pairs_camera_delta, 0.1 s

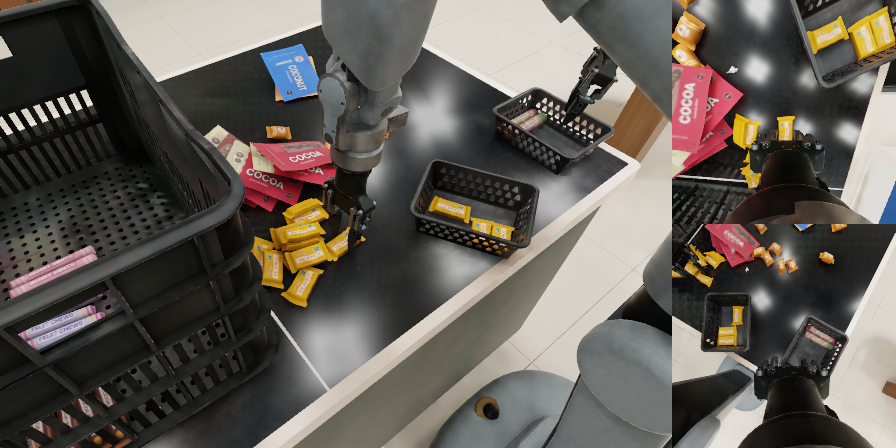R 417 -200 811, -19 58 79, 39 -70 60, 43. L 13 28 780, -8 70 71, 69 55 -47, 37. Camera 626, 0 -65 -76

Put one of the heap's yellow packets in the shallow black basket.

R: position x=+0 y=+0 z=+0 grip=+1 | L: position x=+0 y=-1 z=-2 rotation rx=+0.0 ry=-0.3 rz=-0.3 grip=-20
